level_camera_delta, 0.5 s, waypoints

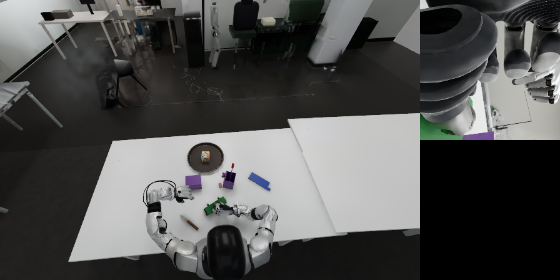R 14 1007 352, -57 25 78, 82 11 56, 19, tips -5 -85 129, -7 -116 130, 4 -79 86, 19 -84 84, 33 -87 74. L -146 942 350, 1 100 0, 95 -1 32, 33, tips -13 74 136, -14 120 135, -1 79 85, 14 83 83, 28 83 77. Camera 1062, -1 77 64, 100 2 0

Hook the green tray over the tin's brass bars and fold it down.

R491504513487528494483t500500500i500500500m500500500r500500500 L500500500500500500502t500500500i500500500
